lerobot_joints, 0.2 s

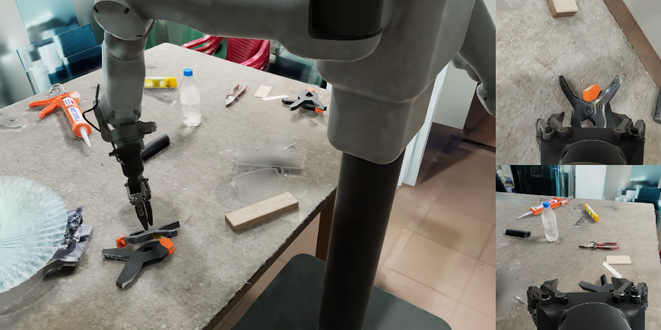R joints 83 -75 -86 116 5 -30 -78, 295 -452 225, 76 30 -58, 36 -93 -2, 89. L joints 152 71 -57 -63 -29 -18 71, 377 325 49, -53 29 -80, -54 61 58, 83. Camera -266 825 772, 48 -66 -58, -81 -58 0
{"right_j1.pos": 83.1, "right_j2.pos": -74.6, "right_j3.pos": -86.1, "right_j4.pos": 116.2, "right_j5.pos": 4.8, "right_j6.pos": -30.3, "right_j7.pos": -77.8, "right_grip.pos": 100, "left_j1.pos": 151.6, "left_j2.pos": 70.7, "left_j3.pos": -57.4, "left_j4.pos": -63.4, "left_j5.pos": -28.6, "left_j6.pos": -17.9, "left_j7.pos": 71.5, "left_grip.pos": 93}

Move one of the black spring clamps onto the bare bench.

{"right_j1.pos": 83.1, "right_j2.pos": -74.6, "right_j3.pos": -86.1, "right_j4.pos": 116.2, "right_j5.pos": 4.8, "right_j6.pos": -30.3, "right_j7.pos": -77.8, "right_grip.pos": 100, "left_j1.pos": 152.5, "left_j2.pos": 71.2, "left_j3.pos": -55.4, "left_j4.pos": -63.4, "left_j5.pos": -29.4, "left_j6.pos": -18.2, "left_j7.pos": 69.4, "left_grip.pos": 91}
